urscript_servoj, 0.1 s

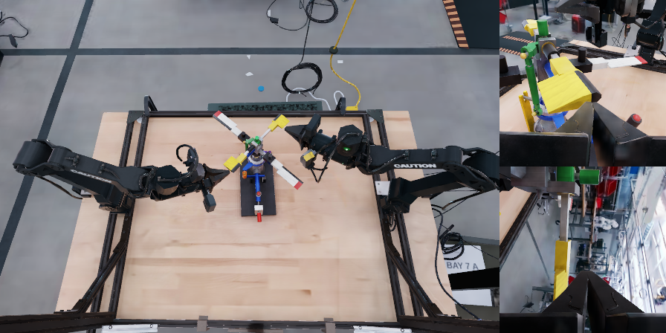R joints -18 69 33 29 13 -89, 161 -100 247, 52 85 -12, 5 11 99, 0. L joints -8 68 35 14 -30 -8, 35 85 216, 38 -88 -28, -92 -39 -2, 0. Camera -300 -2 1023, 40 2 -92, 1 -100 -2
servoj([-0.3207, 1.2091, 0.5781, 0.5010, 0.2337, -1.5549]) # right
rq_move(255) # right
servoj([-0.1376, 1.1889, 0.6124, 0.2479, -0.5218, -0.1367]) # left
rq_move(255) # left

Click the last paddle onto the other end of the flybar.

servoj([-0.4265, 1.1937, 0.5798, 0.4847, 0.0552, -1.5891]) # right
